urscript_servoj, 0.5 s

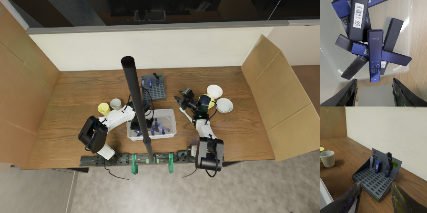R joints -9 67 27 31 -54 -15, 334 -168 236, 70 71 -10, 71 -69 11, 39. L joints -42 90 59 -61 -2 58, 195 93 74, 0 7 -100, -99 15 1, 46. Camera -166 -43 1007, 48 -2 -88, -4 -100 0
servoj([-0.1518, 1.1641, 0.4725, 0.5386, -0.9472, -0.2622]) # right
rq_move(149) # right
servoj([-0.7248, 1.5727, 1.0329, -1.0577, -0.0399, 1.0130]) # left
rq_move(128) # left

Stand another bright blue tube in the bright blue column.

servoj([-0.1518, 1.1625, 0.4707, 0.5343, -0.9482, -0.2636]) # right
rq_move(148) # right
servoj([-0.7604, 1.5380, 0.9605, -0.9242, -0.0777, 0.9713]) # left
